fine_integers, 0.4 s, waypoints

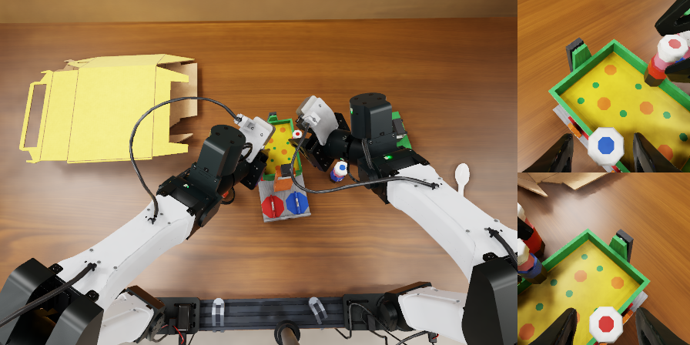R 356 -64 131, 48 62 -62, 79 -61 0, 40. L 330 24 126, 62 -47 -63, -61 -80 0, 39. Camera 61 29 791, 31 -1 -95, -2 -100 0
35563,-6422,13146,-22681,-11171,-11007,4038,33003,2398,12591,24759,-8371,11816,3930

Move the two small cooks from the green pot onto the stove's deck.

35665,-6323,12944,-22708,-11126,-10985,3946,33330,1935,12973,24610,-8327,12052,3872
